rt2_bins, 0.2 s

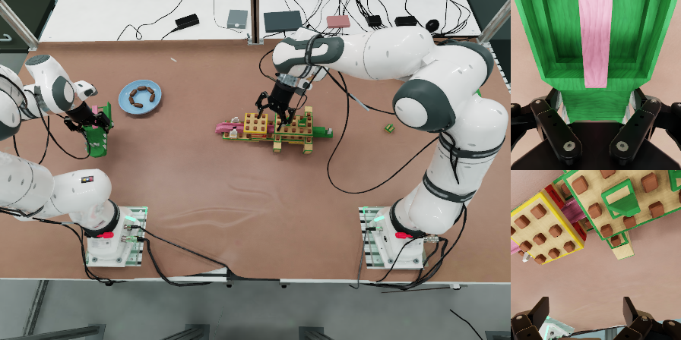R 349 -55 165, -44 37 -82, -56 -83 -7, 88. L 344 632 120, -10 -1 -99, 16 -99 0, 82. Camera -268 -27 1087, 42 2 -91, 0 -100 -2

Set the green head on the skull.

0 125 128 132 155 122 145 0 128 128 128 128 128 128 134
